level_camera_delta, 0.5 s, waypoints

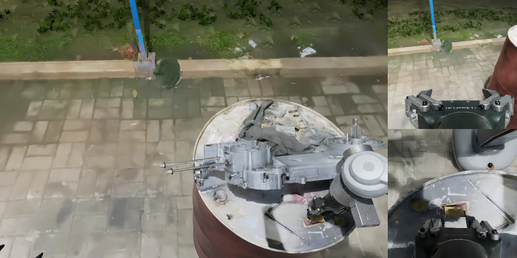R 365 799 259, 0 100 4, -100 0 -5, 41. L -413 695 143, 16 59 79, 98 -2 -19, 102. Camera 834, 0 81 58, 100 0 0

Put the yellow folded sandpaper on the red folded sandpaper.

R502514500500500500459
